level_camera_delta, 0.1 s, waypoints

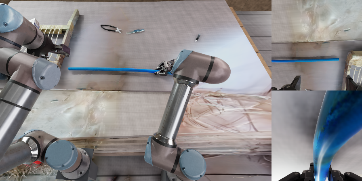R 183 1015 844, -80 60 3, -4 1 -100, 26. L -336 537 539, 3 88 47, -100 0 6, 88. Camera 1063, 2 84 55, 100 -2 0

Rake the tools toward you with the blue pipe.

R510430510519502522474
